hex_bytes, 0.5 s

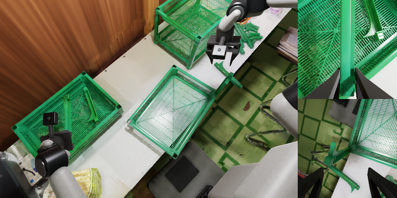R 275 579 409, 16 90 -39, -89 31 34, 63. L -317 708 158, -2 85 52, 99 -6 14, 20. Camera 861, 0 92 40, 100 0 0

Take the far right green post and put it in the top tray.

66D5909934488E29EE4746C350E8B19D56F35A7FFF
